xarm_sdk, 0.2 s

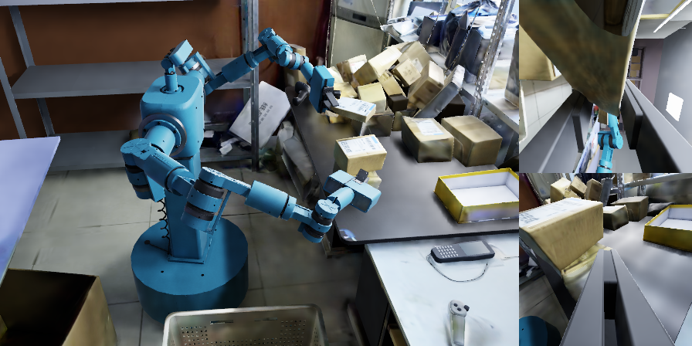R 701 -386 179, 43 86 -28, 86 -49 -17, 0. L 601 -141 303, 39 -91 -16, 6 -15 99, 22. Camera 501 -1558 992, -9 82 -56, 99 11 0
right.set_servo_cartesian([700.9, -385.9, 178.8, -148.0, -70.8, 29.9])
right.set_gripper_position(0)
left.set_servo_cartesian([601.4, -141.4, 303.3, 99.3, -0.4, 23.1])
left.set_gripper_position(261)

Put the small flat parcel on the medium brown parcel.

right.set_servo_cartesian([700.7, -385.9, 178.8, -148.1, -70.9, 30.0])
left.set_servo_cartesian([605.0, -195.6, 289.1, 101.1, -1.3, 26.5])
left.set_gripper_position(0)
